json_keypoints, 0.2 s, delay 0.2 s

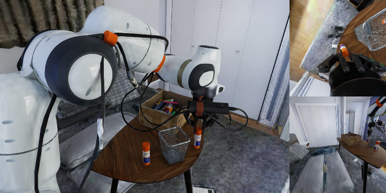R 574 -146 88, -1 0 -100, -43 90 0, 28. Camera -59 -337 570, 72 52 -45, 58 -82 -2
{"arm": {"points": [575.8, -146.1, 207.9, 584.5, -168.1, 87.9, 564.0, -124.9, 88.0]}}

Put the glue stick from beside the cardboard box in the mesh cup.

{"arm": {"points": [571.0, -145.4, 272.8, 575.5, -154.4, 152.8, 566.1, -136.3, 152.8]}}
